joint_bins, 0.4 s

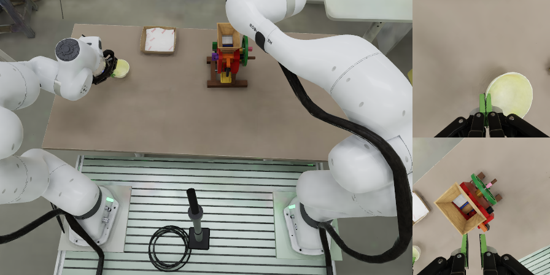R joints -6 -12 35 -106 5 110 67, 486 -107 332, 22 8 -97, -58 -79 -19, 19. L joints -29 -16 30 -159 23 168 -70, 475 373 56, 39 -5 -92, 70 -63 33, 4. Camera -204 -17 1076, 38 0 -92, 4 -100 1

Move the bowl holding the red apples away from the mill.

128 128 128 128 128 128 128 56 128 137 129 127 128 138 127 0
